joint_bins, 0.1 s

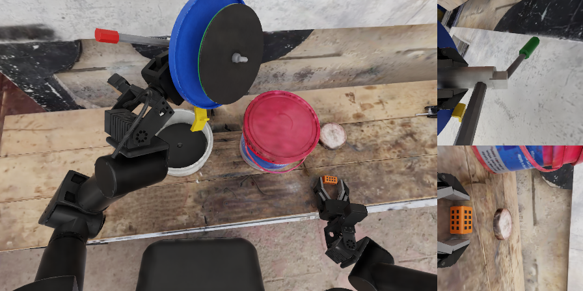R joints 157 -92 -80 -115 -53 -55 -51, 321 -415 16, 95 -12 -29, -13 -99 0, 61. L joints -40 18 -35 -135 140 -46 46, 514 6 418, 80 -60 4, 25 40 88, 30. Camera 151 -4 865, 33 -6 -94, -2 -100 5

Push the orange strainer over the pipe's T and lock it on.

128 128 128 128 128 128 128 144 128 128 128 128 128 128 128 0
